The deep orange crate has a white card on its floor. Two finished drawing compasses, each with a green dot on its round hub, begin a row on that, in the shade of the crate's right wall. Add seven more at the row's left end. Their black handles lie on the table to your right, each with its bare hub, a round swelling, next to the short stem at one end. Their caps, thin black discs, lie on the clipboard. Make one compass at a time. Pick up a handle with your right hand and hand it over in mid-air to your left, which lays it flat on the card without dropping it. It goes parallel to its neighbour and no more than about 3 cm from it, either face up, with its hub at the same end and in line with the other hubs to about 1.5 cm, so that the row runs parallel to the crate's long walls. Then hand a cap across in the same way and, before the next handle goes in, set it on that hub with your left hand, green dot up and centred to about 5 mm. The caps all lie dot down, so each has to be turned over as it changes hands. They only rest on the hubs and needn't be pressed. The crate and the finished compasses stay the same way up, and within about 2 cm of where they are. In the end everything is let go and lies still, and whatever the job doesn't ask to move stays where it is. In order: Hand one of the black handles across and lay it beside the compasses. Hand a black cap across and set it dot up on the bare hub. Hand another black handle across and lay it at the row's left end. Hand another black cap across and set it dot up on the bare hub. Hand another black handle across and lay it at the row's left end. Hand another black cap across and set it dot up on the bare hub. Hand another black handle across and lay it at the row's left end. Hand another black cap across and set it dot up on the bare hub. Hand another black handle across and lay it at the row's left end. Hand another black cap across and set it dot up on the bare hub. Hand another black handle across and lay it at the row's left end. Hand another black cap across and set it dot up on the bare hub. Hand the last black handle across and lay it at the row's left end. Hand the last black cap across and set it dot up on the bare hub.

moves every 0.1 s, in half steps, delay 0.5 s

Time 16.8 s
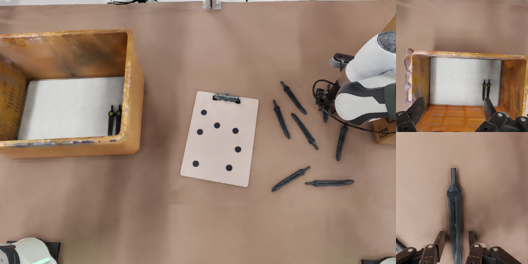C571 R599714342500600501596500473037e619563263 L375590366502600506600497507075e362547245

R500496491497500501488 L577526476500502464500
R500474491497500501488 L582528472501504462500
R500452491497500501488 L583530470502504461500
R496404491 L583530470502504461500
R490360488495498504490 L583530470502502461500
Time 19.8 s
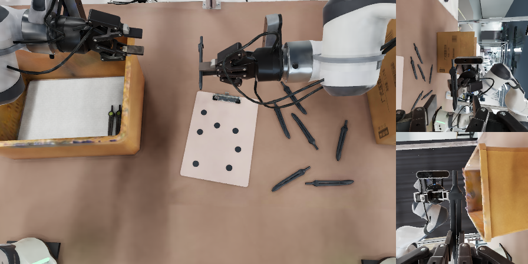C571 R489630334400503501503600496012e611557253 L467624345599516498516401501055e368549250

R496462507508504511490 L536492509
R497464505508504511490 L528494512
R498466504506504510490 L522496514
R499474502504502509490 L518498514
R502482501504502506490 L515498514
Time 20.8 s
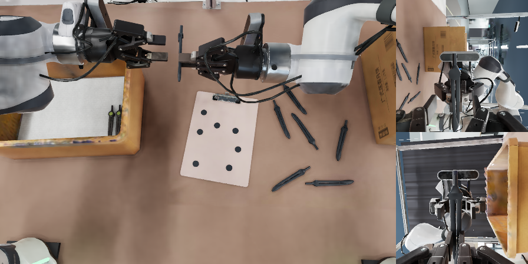C571 R483625336400492503492600500012e610561258 L477625343599509496509400501055e370551255

R503502495 L508500506
R501502494 L503500504
R503502495
R502502496
R502502496
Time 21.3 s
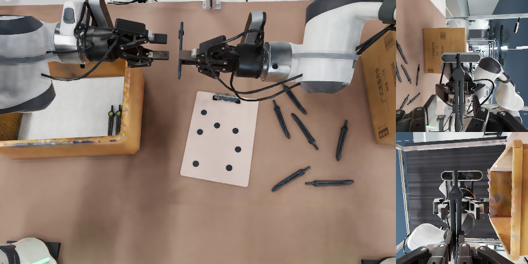C571 R483624337401490503490600500012e610561258 L478625344600509497509400500055e371551255

hold
hold
hold
hold
L516498499
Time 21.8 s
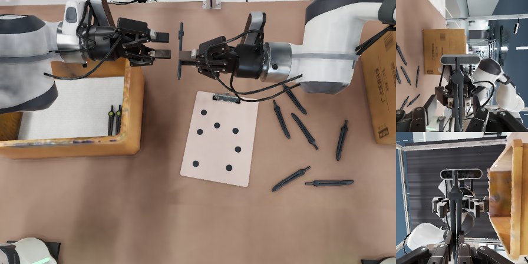C571 R483624336400491503491600500012e610561258 L479625345600509497509400500055e371551256

L533496501
L541498499
L543502499
L531504500
L516504504
L506502505
L502502505
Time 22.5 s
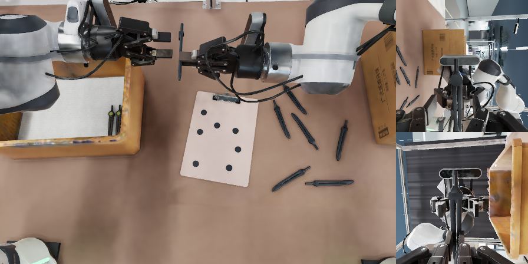C571 R483624336400491503491600500012e610561258 L481624345600509498509400500055e372552256

L503502504
hold
hold
hold
hold
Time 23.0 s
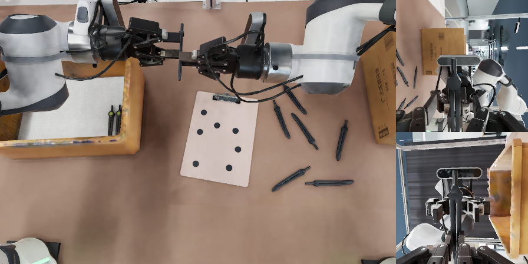C571 R483624336400491503491600500012e610561258 L485624344600509497509400500055e373552257

hold
hold
L501498498500500500460
L501498498500500500460
L501498498500500500460
L501500498500500500460
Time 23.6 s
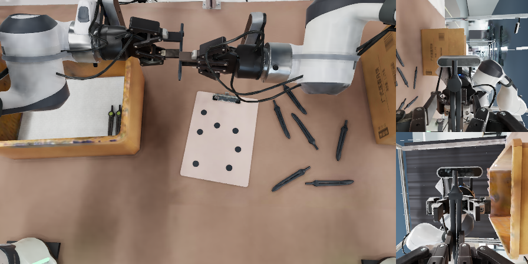C571 R483624336400491503491600500012e610561258 L485625345600509498509400500055e373553257

L500500500500500500468
L498500499500500500477
L498500499500500500487
L498500499500500500488
L498500499500500500488
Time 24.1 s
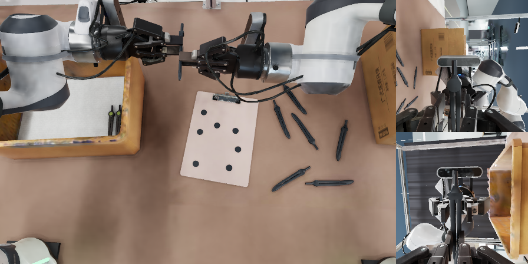C571 R483624336400491503491600500012e610561258 L485625345600509497509400500018e373553257

hold
R500504500498500499526
R501508498499498497526
R501508498499498497525
R501508498498498499517
R517508497499498497508 L478498500
R533510497 L455496500
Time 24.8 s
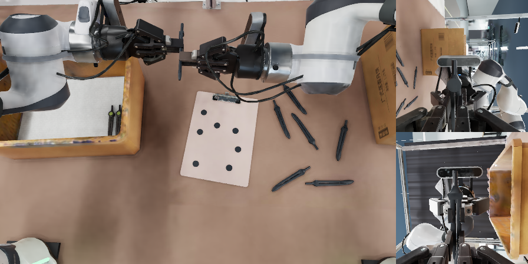C571 R483624336400491503491600500012e610561258 L485625345600509497509400500013e373553257

R544522493495494488510 L426494496500500513490
R551532488491490478510 L402492486499502524490
R548546480486482461508 L367488470497504546490
R543558477481478450500 L342484462496502561490
R540572480476476436500 L318482457498498575490
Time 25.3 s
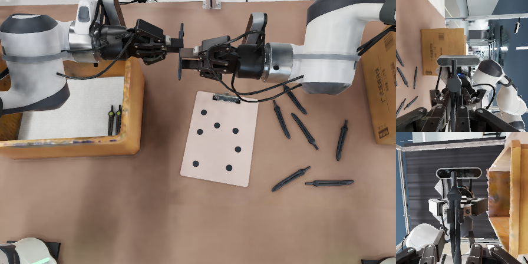C571 R486626337400491504491600500039e611560257 L483625346600510499510400500013e372551255

R538582488474476428500 L304480452499496582490
R534588495471478425500 L298484447497496586490
R530592502471482425500 L296490448496494588490
R529596504467488425500 L297512448496494588490
R529600506464494426500 L300530448495494589490
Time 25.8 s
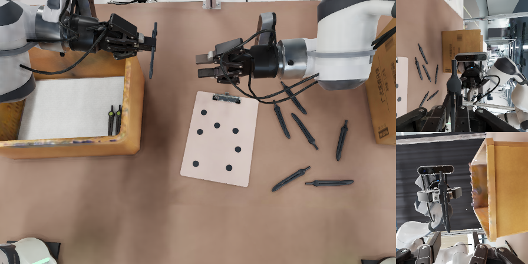C571 R494635334401511493512599492048e612559256 L463624346594535497535406498013e368548246

R531602505459504425500 L317574449492494586490
R534602504458512425500 L336608452492494581490
R539600498458524425500 L380648459492494568490
R545594491459530423500 L413674469495494558490
R547594488463538423500 L446690477497494546490
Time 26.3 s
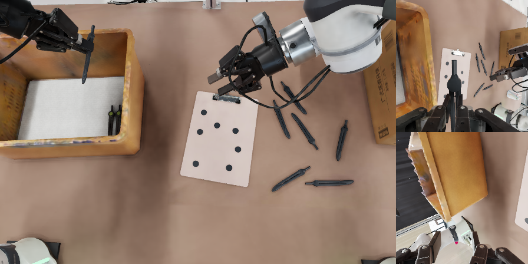C571 R504652329421554472560576476048e609559256 L423623341556583501583444497013e364544226

R549594487467542423500 L468698484497496537490
R541612490474538433500 L480698487496496529490
R535630493480532443500 L484698492495496527490
R522638500487522460500 L487684495497498523490
R511638510494514472500 L490670497496498521490
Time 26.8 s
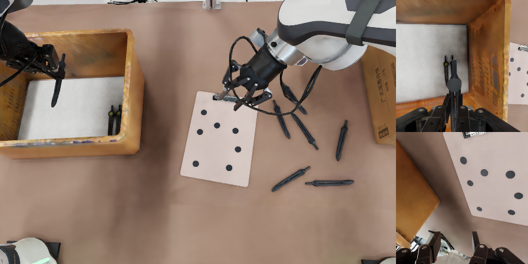C571 R514670325447577465580532449048e604562258 L406650336521598501598479499013e365544227

R501620516500508482500 L492642498497498519490
R494600521504504488500 L492618498497496514490
R490572524505502491500 L495584497498498513490
R487550525505500494500 L494558499497498510490
R486530524507500495500 L492530503498498508490
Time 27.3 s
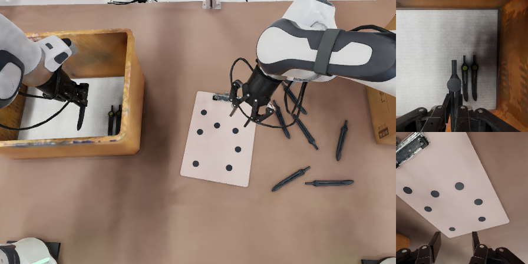C571 R521688321463584461576503435048e599566260 L405681335508600501600492500013e367547242

R486520524507500495500 L491514504499498506490
R486516522507498495500 L488504505499498506490
R487514520507498495500 L487502503
R488516519507498495500 L486504502
R490516520505498494500 L487504500499498506490
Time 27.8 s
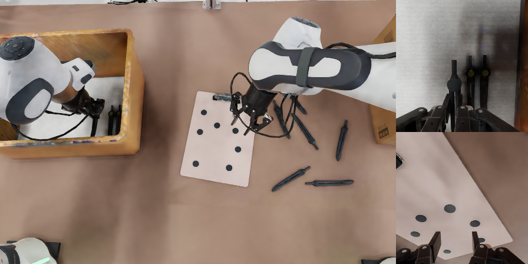C571 R522700321465585460574499433048e596572265 L406698334502600500600498500013e367551256

R490516515505500496500 L489504499
R492512512 L493504496
R496508507 L495502497
R500502504 L497502496
hold
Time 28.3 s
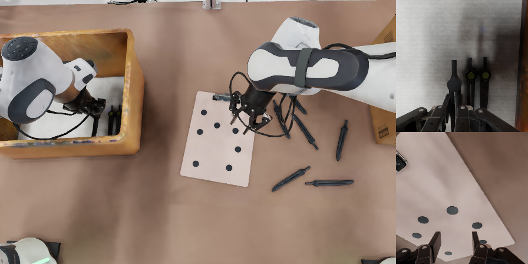C571 R521701322466586461575500434048e596573265 L405698335501600500600499501013e367552257

R502496501
R501496498
R502498496
R502498496
R502498496
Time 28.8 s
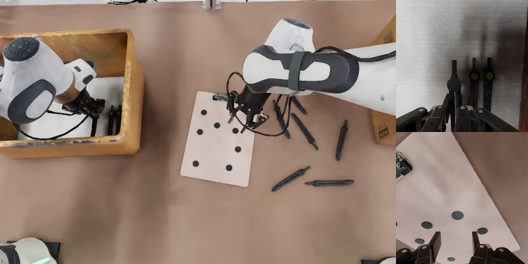C571 R520703324467587463575500434048e594574266 L404698335500600500600500502013e367552257

R502498496
R502498496
R502498496
R502498496
R502498496
R502498496
R502498496
R502498496
R502498496
R497512492 L502518501
R493528487 L504538500
R491536487 L506550501500502500490
R488544492 L509556505
R487544498 L509550509
R487544503 L508544511
R488538505 L508534511
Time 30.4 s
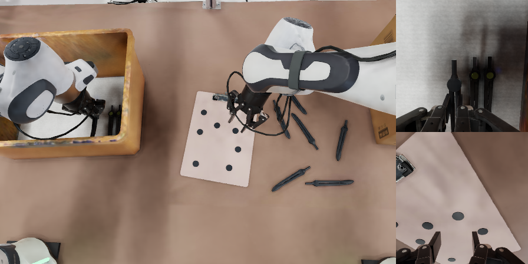C571 R521704323467587462575499434048e594575267 L404700334499600499600501501013e368553259

R487530507 L508528511505500496490
R487524507 L506520510505500496490
R487520509 L506516510505500496490
R487518509504498505500 L504512509
R487518509504498505500 L504510509
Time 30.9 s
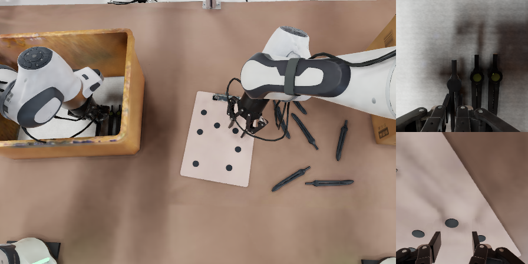C571 R521709321468587461575497433048e593577268 L404708333498600497600502500013e368556264

R487518509504498505500 L504510509
R487518509504498505500 L505510507
R487518509504498505500 L505510507
R487518509504498506500 L507508508
R487516509504498506500 L507506508
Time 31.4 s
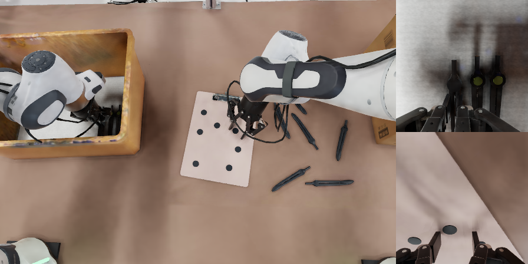C571 R521711321469587461574497433048e593578268 L404711333499600497600501500013e368557267

R487514509504498506500 L507506508
R486514511504498506500 L505506507
R486514511504500506500 L505506507
R487512509 L504506505
R488512505 L504506502
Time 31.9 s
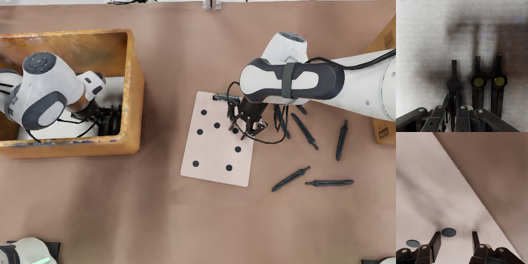C571 R521712321469587461574497433048e593578269 L404712333499600497600501500013e369558268

R493512505 L502506501
R495512502 L501506498
R497512501 L501506498
R497512501 L499506497
R497512501 L500506496
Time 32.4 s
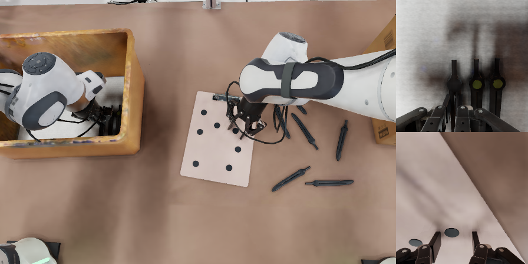C571 R520713322467586462575500434048e593579269 L405712334500600499600500500013e369558268

R499508502 L500502496
R499504502 L500498496
R499500502 L500496496
R499498502 L500494496
L500494496
L500494496
L500494496
L500494496
L500494496
L500494496
L500494496
L500494496
L500494496
L500494496
L500494496
L500494496
L500494496
L500494496
R502500501499500497460 L500492496500500500514
R502502501499500497460 L500492496500500500509
R502502501499500497460 L500492496500500500508
R503504499499500497464 L498492495
R504506497499500497473 L497492496
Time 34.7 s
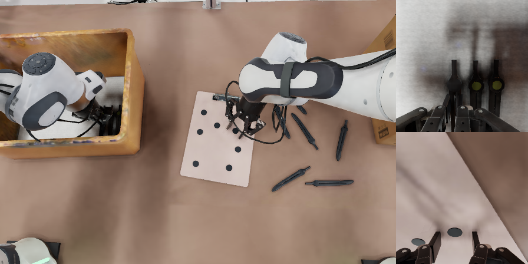C571 R519712322466586463575500433047e593579269 L405712335500600500600500500013e369558268

R505506498499500497480 L497492496
R504484497499500497480 L497472496
R504462497499500497480 L497450496
R503416499500500500490 L498416495
R500370500501500503490 L496390491
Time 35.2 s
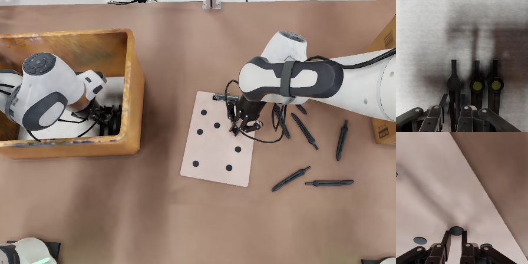C571 R519712322466586463575501434020e593579269 L405712335500600500600500500021e369557267

R494318499500502513490 L492350489
R492282494497504523490 L488324485498504499500
R486268493496510543490 L486304484497508492535
R485270490495514558490 L484296483497512487535
R485298486496520570490 L483296485498516481532
R482324482493522575490 L487298486498518477522
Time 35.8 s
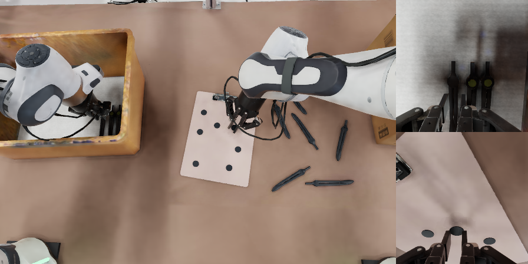C571 R516700325462586465574506434020e596574266 L407697336501600500600499502021e368552255

R476350481492518581490 L496300489499522470513
R468364484493514584490 L504302493500524464500
R461372493496504588490 L533312497503530450500
R454374501500498592490 L561322500507538438500
R445378515509490597490 L598360505512544428500
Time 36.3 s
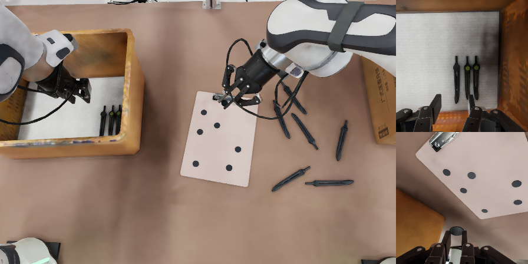C571 R507666331430565471559530425020e604564260 L405664335508600500600492498052e366545234

R439382527514486599490 L625394510516546421500
R439390536516486596490 L647440512521546419500
R443394541516488591490 L656472515525544416500
R454406537512490578490 L661496519529540416500
R464414531510492568490 L660510525535534417500
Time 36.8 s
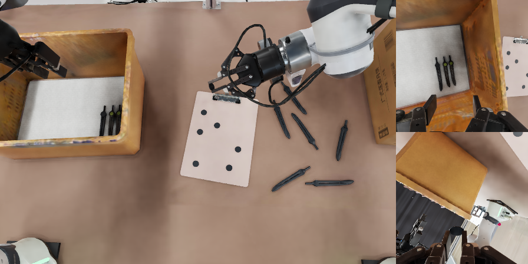C571 R498645331405517475530554421020e611566264 L411630335538592501591463482056e364544220

R478426520506494550490 L659516532540526417500
R489436512506494537490 L657516535544520419500
R498448504504494522490 L646514534543514425500
R504454497504494513490 L639510531540510431500
R506458492504494509490 L621504530531506448500
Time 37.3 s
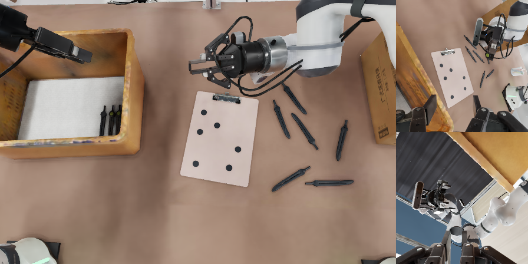C571 R487632337409470470501569428020e610583278 L440621336581559497551428454056e363544226

R508460488504494506490 L608500530523504464500
R507464486504494506490 L582494528515502479500
R508466484502494505490 L562488525509500487500
R506472488501494503490 L537486524506500492500
R504480488 L520488522505498494500
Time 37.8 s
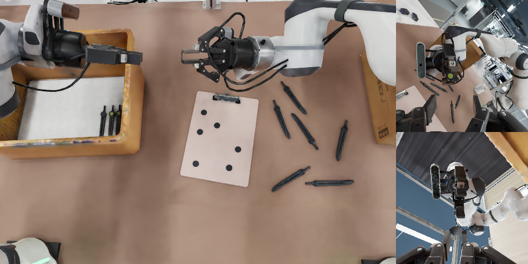C571 R485628341414459470492570429020e609592283 L469626337599516497510426433056e368547244

R502488492 L511490522505498494500
R501494494 L510492521505498496500
R500498496 L509494518505498496500
R500502496 L509494518505498496500
R500504496 L508496515
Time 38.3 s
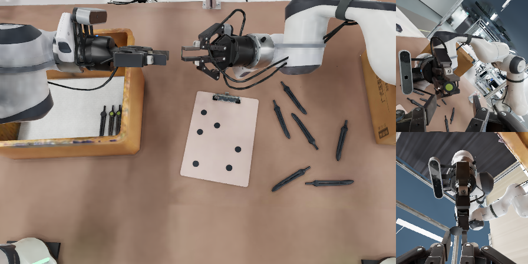C571 R485625340416456468491570429020e609592283 L478626338599511496505428431056e371550251

R500506496 L506498510
R502508496 L504500506
R501506498
R501504498
hold
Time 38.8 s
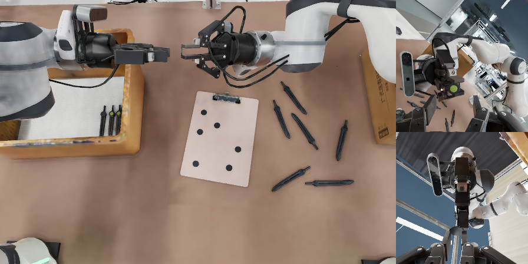C571 R485623339416457467492570429020e609591283 L478625340599510497505429430056e372550252

hold
hold
hold
hold
hold
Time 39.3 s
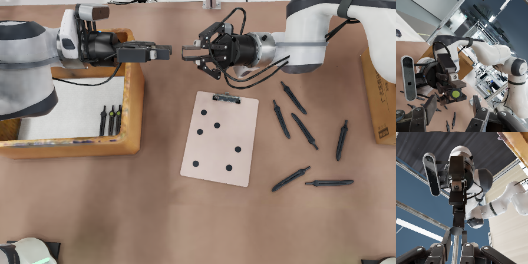C571 R486624339416457467492570429020e609591283 L479625341600509497504430429056e372550253

hold
hold
L499498497
L499498497
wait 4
L516500495
L533502492
L541504494
L545506500
L534510508
L525514513
L517516515
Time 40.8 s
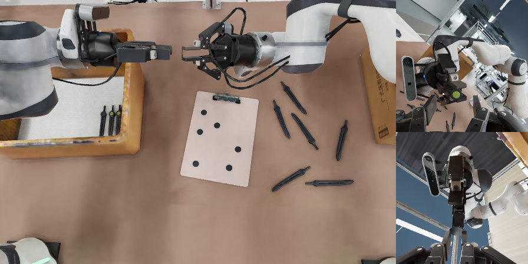C571 R486624339416458467493570429020e609591282 L480624340600508497504429429056e372550253

L512516515
L512516515
L512516515
L512514513
L509510509
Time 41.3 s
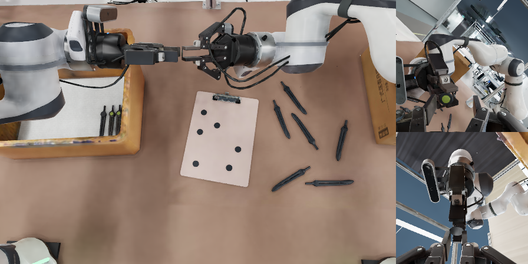C571 R486624339416458467493570429020e609591282 L484623338600507496502429430056e373551253

L504506506
hold
L496498503
L496498500
L497498496
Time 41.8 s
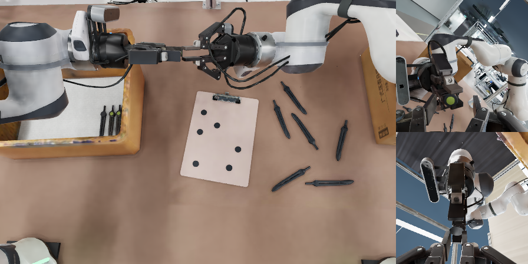C571 R486624339416458467493570429020e609591282 L486625340600509497504429429056e374551254

L498498495
L498498495
L497498496
L497498496
L497498496
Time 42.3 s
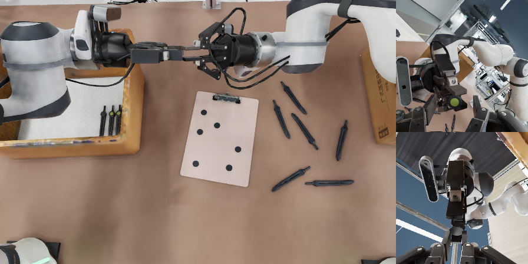C571 R486624339416458467493570429020e609591282 L486626341600509497504430429056e374552255

L497498496
L497498496
L497498496
L497498496
L497498496
L497498496
L497498496
L497500496
L497500496
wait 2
L501500498498500499460
L501500498498500499460
L500500500500500500460
L502498501500500500460
L502498501500500500468
L503498499500500500477
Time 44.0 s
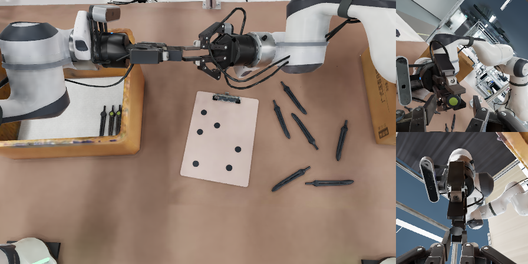C571 R486624339416458467493570429020e609591282 L486626340600509497505430429047e374551254

L503498499500500500480
L503498499500500500480
L503498499500500500480
L503498499
L503498499
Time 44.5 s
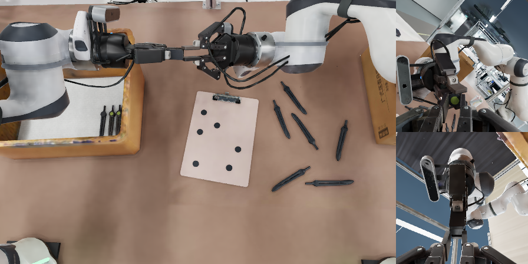C571 R485624339416458467493570429020e609591282 L485626340600509498505429429020e374551254

L503498499
L503498499
L503498499
L503498499
L503498499
L503498499
L503498499
L503498499
L503498499
L503498499
L503498499
L503498499
L503498499
R501502503500500500518 L503498499
R501504503500500500518 L503498499
R501504503500500500518 L503498499
R499500502501500503511
R518504505502500501500 L468508511
R537510507 L443510516
R565524500505502487500 L413508512506500514490
R588536486507502472500 L390504505513502527490
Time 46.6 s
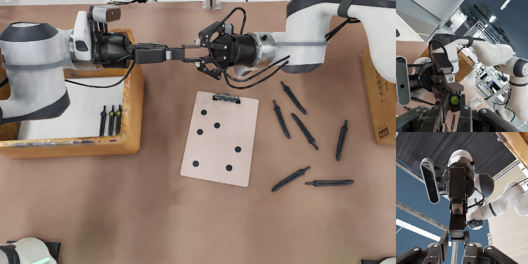C571 R486625339415458467493570429036e609591283 L487624339600509497504430429020e374551254

R621552465511504452500 L356498496523508548490
R646560446515506431500 L331494493530510565490
R665568431519508418500 L307492491534512578490
R677570422522508408500 L296490490538514584490
R681572413521506405500 L292496490537520586490
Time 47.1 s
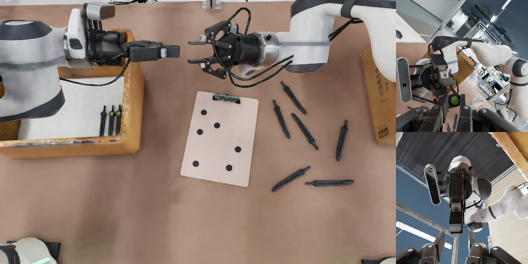C571 R493631343412463469495571430038e613587281 L477625342599516498509434426020e371549248

R683576409521506405500 L291504492534524587490
R682578407521506405500 L296526495532528588490
R682580407520506407500 L302542496525532587490
R681578404522506408500 L324584498518534583490
R682574402522504408500 L342620498511536580490
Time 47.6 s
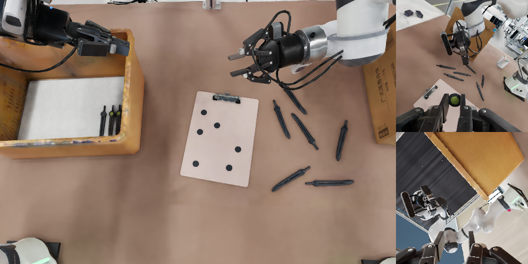C571 R519645340405506470524576439038e619571270 L447621342582557497524460412020e365545235

R681572399525504407500 L385662497505530565490
R681568399527504408500 L421692500504526554490
R684566398528502409500 L454710501501522541490
R686566399528500409500 L470718501499518533490
R679578405527496415500 L479716501498516530490
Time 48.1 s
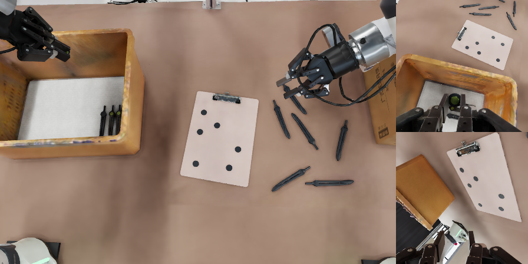C571 R556663329428566479566556450038e622552245 L411631341536593501518494402020e362544227

R666590412527492421500 L483714503497514528490
R624618428518492442500 L489702504498514526490
R589638444512494459500 L492694503497514523490
R550638463506498479500 L494668504497510519490
R525634477501500489500 L494646504497508514490
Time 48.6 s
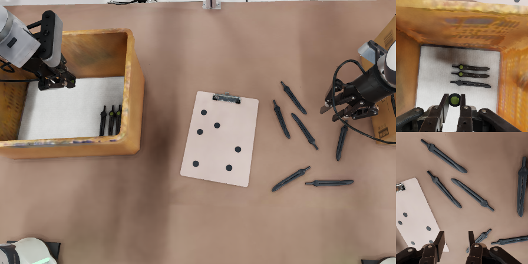C571 R590678317477597493589518458038e621546229 L405667341514599501508500400020e366546239

R509612487 L491614504496506512490
R504592493 L487592507498504508490
R503562495 L487566509496504507490
R504540497 L486550506497504505490
R503524499 L486538506497504505490
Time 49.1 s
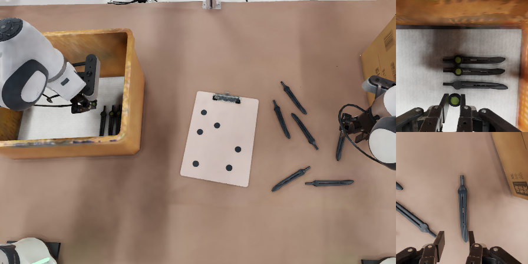C571 R604701310499600500592501461038e622547233 L406697340503600501503501400020e369552257

R504518497 L487534504499504506490
R502512496 L487530504499504506490
R503510495 L487528503496504507490
R501506494 L486524502496504507490
R501502494 L485522503496504507490
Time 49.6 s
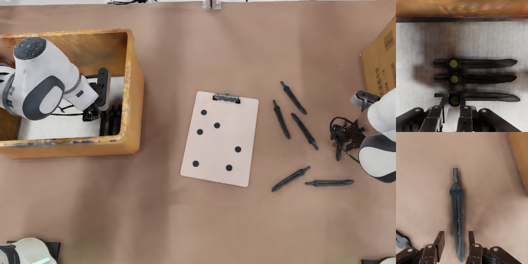C571 R604712309499600499592501461038e622552246 L406706341503600501502501400020e371557265

R500502496 L483520503497504505490
R500500496 L483520503497504505490
R500500496 L486518502497502505490
R500500496 L491514500
R500500496 L497506501
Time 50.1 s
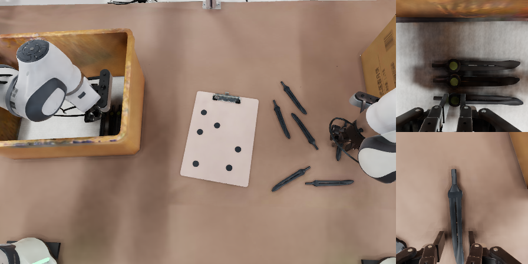C571 R604713309499600499592500461038e623553248 L406707341502600501502501400020e372558267

R500500496
R500500496
R500500496 L497496496
R501500494 L497496496
R503500495 L497496496
